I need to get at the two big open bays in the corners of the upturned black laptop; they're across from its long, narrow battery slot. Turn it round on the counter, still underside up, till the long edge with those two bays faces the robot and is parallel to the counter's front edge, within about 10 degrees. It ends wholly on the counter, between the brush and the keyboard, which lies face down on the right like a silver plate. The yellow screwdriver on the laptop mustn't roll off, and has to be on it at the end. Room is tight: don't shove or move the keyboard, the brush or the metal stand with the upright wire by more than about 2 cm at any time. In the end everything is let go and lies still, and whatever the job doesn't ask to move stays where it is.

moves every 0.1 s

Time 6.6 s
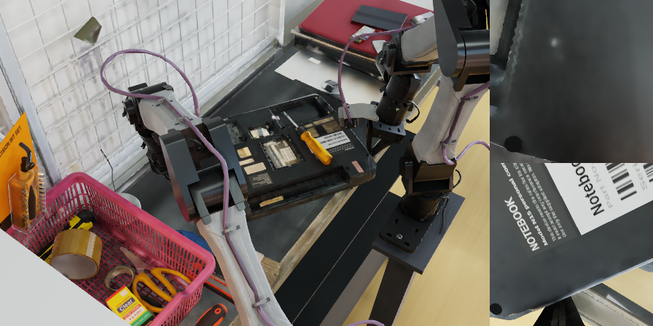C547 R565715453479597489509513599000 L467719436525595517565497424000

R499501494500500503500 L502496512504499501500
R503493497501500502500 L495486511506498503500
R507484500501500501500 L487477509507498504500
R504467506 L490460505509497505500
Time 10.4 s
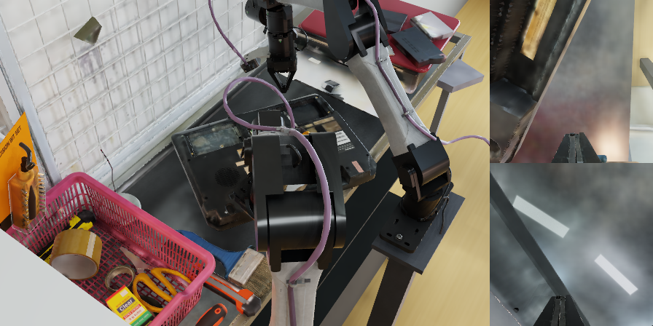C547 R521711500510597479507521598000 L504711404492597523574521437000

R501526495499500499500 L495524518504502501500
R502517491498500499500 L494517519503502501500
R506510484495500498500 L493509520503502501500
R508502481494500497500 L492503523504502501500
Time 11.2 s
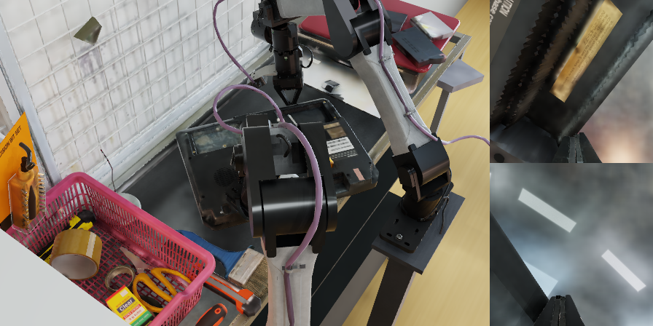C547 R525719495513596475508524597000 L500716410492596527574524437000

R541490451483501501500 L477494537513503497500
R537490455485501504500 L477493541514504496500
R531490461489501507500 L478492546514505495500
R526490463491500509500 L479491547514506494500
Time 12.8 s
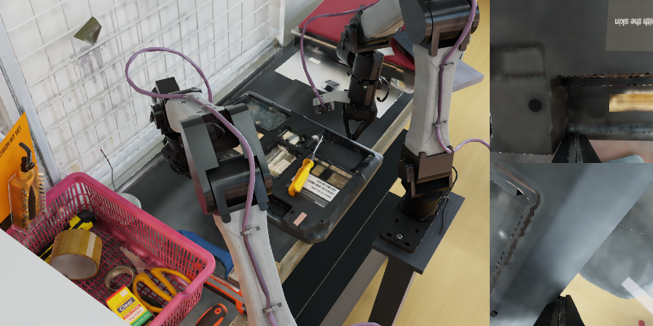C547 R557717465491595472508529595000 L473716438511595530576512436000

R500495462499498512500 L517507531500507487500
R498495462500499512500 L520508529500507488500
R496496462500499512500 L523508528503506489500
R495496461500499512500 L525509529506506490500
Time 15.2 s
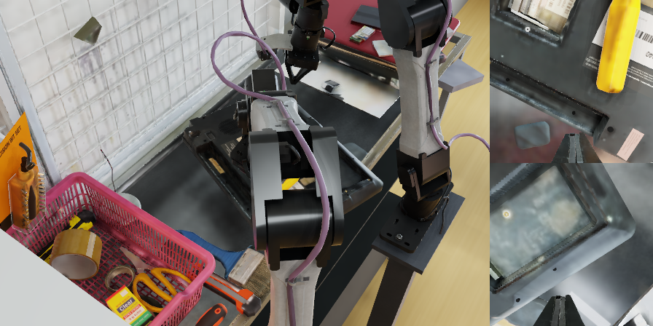C547 R522695492486599502503498600000 L507694415497594533582521447000

R452489554507503496500 L547491445493486505500
R455490551506503496500 L544493442492486505500
R468493537504503496500 L531496452493487505500
R479495524502502496500 L520498462493488504500
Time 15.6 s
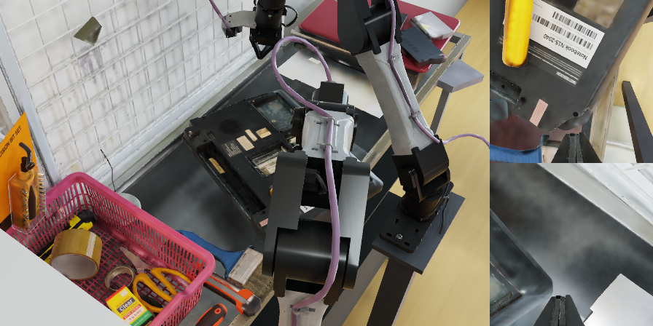C547 R507692509487599511504490599000 L523691402493595529584522451000

R495498508499502496500 L507500476495490504500
R502499501499502497500 L498501485496493503500
R504500498499501498500 L496501490497496503500
R503500499 L496500492498498502500
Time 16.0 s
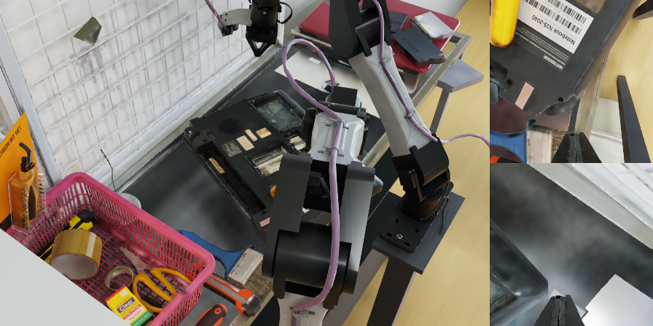C547 R505692511491599510505490599000 L525691398489596526588522457000

L497500493498499502500
L497500493
L498500494
L499500496
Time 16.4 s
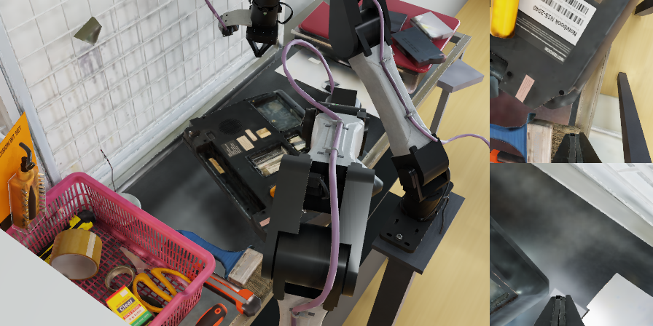C547 R506692510491599510505491599000 L524691396487596525588522458000

R499499501 L500500498
R499497502
R499497502
R499497502
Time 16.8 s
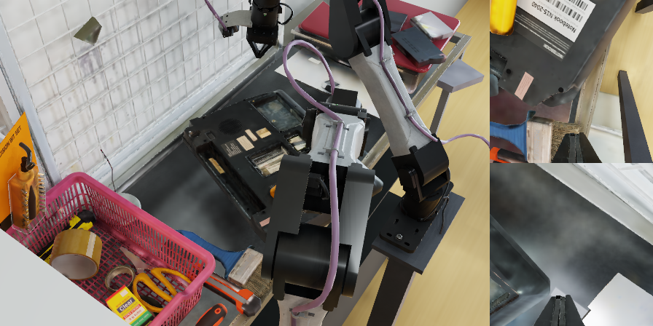C547 R506692510492599509505491599000 L524691396487596524588523458000

R499497502
R499497502
R499497501
R500497501
R500497501
R500497501
R500497501
R500497501
R500497501
R500497501
R500497501
R500497500
R500497500
R497519494496500497500 L502522498
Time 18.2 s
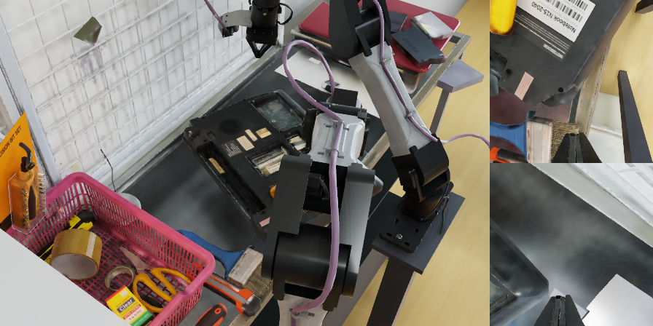C547 R506692511491599510505491599000 L524691396487596524588523458000

R495540487492500494500 L503544496
R494556484489500492500 L503557497
R494572481487500490500 L503556504
R498574482487500490500 L503546514504498499500
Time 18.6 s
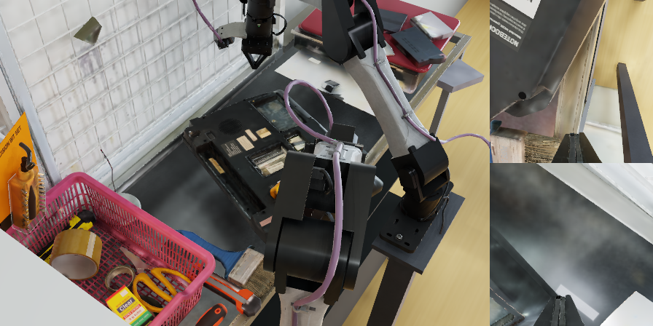C547 R503701508495600504504496600000 L524708391486597520587522456000

R503566484488500491500 L502538517504498499500
R507548484490500492500 L500526521505498499500
R509537482490500492500 L496518522504498499500
R514530477489500491500 L493509523505498500500
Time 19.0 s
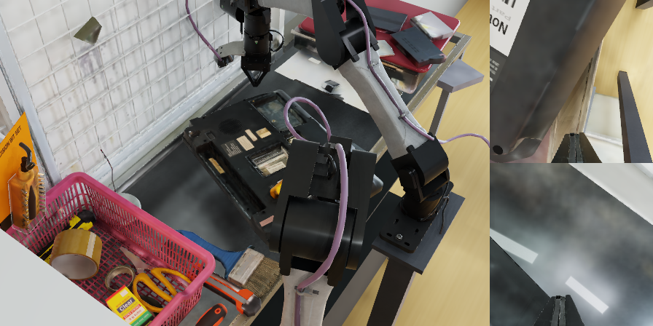C547 R504710506500600499505501600000 L525715394487596523587522457000

R517529472487500489500 L489504525505498501500
R524528469484500488500 L487499528508499501500
R528525469482499488500 L485495531510499501500
R534524472481499489500 L479494532511499500500
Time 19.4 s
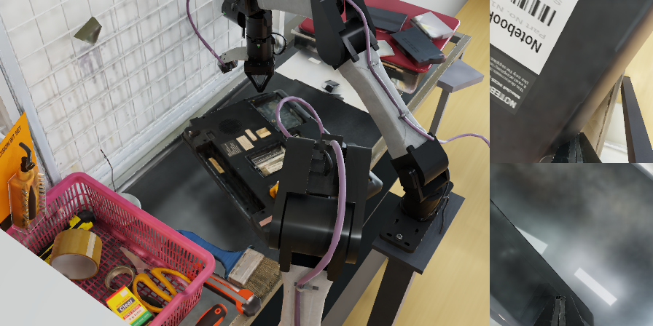C547 R507711502504600493505507600000 L522716397487596525588523458000

R539524473480499490500 L471492537514498500500
R545523473478499490500 L464492539515498499500
R550522470475499490500 L461491541516499499500
R552519464473498490500 L461489542517500498500
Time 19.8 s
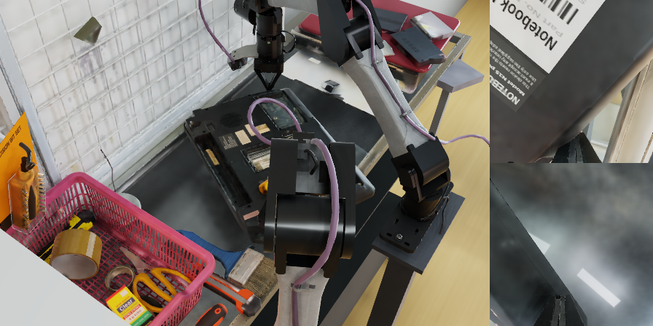C547 R513712506503599490506510599000 L513716399490596526589520459000

R551517459472497490500 L463488543517502498500
R549516454472497491500 L465489542516503497500
R547512450471497492500 L467489543516504497500
R545509447472497494500 L467490544515504497500
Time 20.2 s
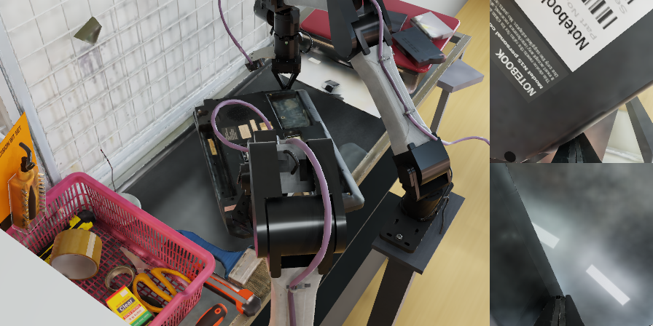C547 R524715506504598483506517598000 L503716401494596528590517460000

R542506447474498497500 L467490547515505497500
R539503447476498499500 L467490549514505496500
R535502449479498501500 L468490550514505496500
R529502450481498503500 L471490551513506495500
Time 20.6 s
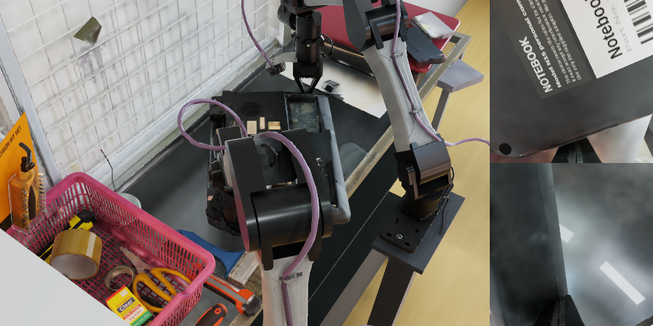C547 R535716501504597476507524597000 L493717404497596528590515460000

R525502451483498505500 L474490550513506494500
R522502451484499506500 L476491549512507493500
R521501450484499507500 L478492548511507493500
R519501449485498507500 L481494547510507492500
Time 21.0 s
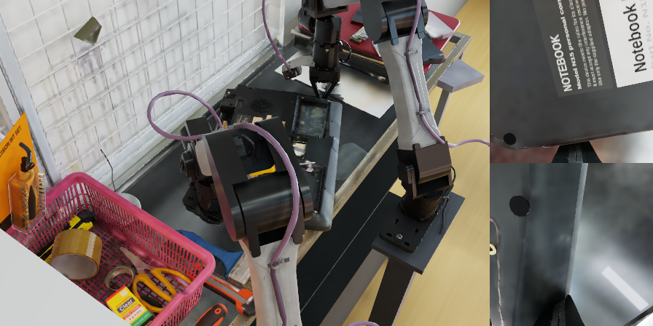C547 R543716497500597476507524597000 L484716410501596529591512459000

R518501448485498508500 L483496545509507492500
R516501446486497508500 L486497545508507491500
R514502445486497508500 L488497544507507490500
R512502445486497509500 L491498545507507490500
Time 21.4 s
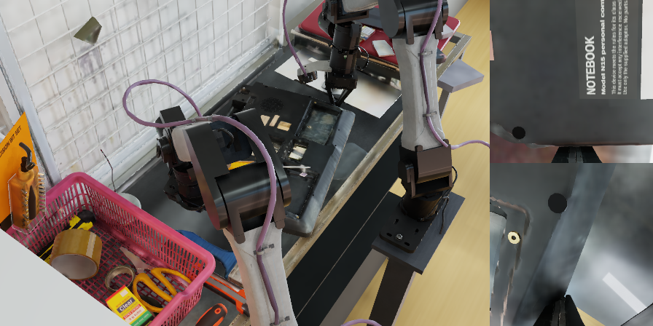C547 R551715490494597477507523597000 L475716418505596527591507458000

R510502445486497509500 L494499544507507489500
R508503446487497509500 L498500541506507489500
R505503446487497509500 L501501539505507488500
R502503448487497509500 L505502536505506488500
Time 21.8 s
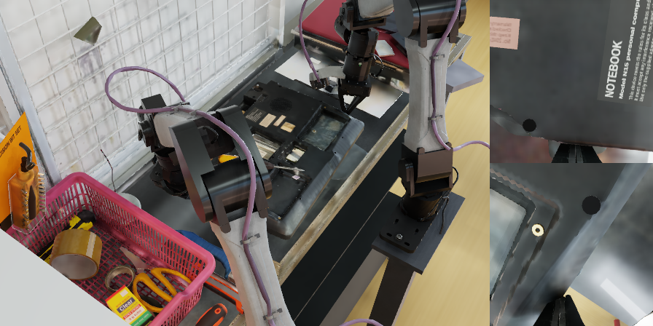C547 R556715484490598480506520598000 L469716425509596525590503456000

R500504449486497509500 L508503533505505488500
R498504453485497508500 L512504527505505489500
R496504456485497507500 L515504524506505489500
R494504459484497506500 L516505521506505490500
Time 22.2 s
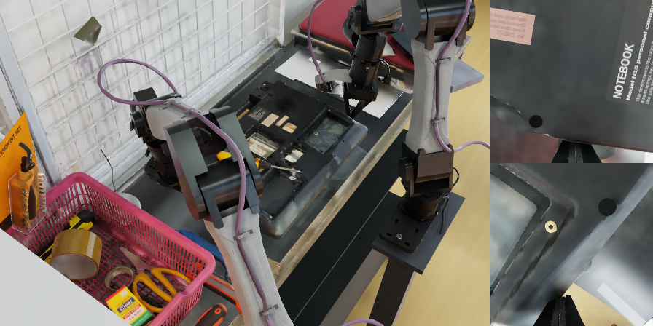C547 R558714481487598482505518598000 L467716428512596524590500455000

R493504460484497506500 L516505520507504491500
R493504459483498505500 L516505520507504491500
R493504459483498505500 L516505521508504491500
R493504459483498505500 L516505520508504491500
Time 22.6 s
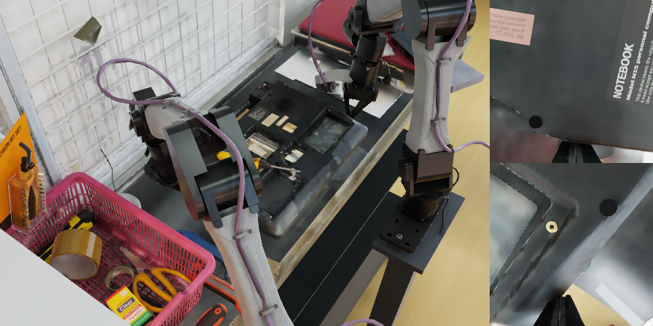C547 R558714482487598483504517598000 L467716428513596523589499455000

R493504459482498505500 L516504520508503492500
R493504460482498505500 L516504520507503492500
R493504460482498505500 L516504520507503492500
R493504460482499505500 L516504520507503492500
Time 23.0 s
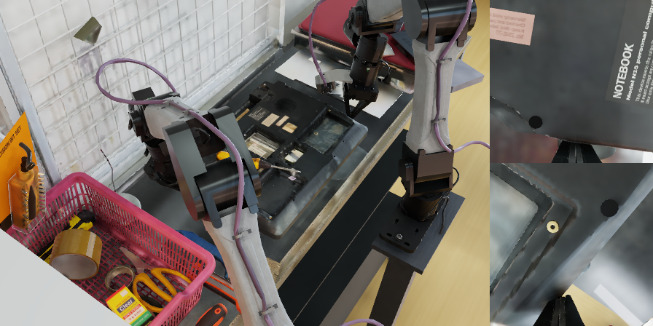C547 R558714481487598484504517598000 L467716428513596523589498455000

R493504460482499505500 L516504519508503492500
R493504460482499504500 L516504519508503492500
R498502473487499503500 L509501509505502494500
R503500486491499501500 L501497499502500495500
R506487492493499501500 L502484490501500496500
R509474498495500500500 L503470482500499497500
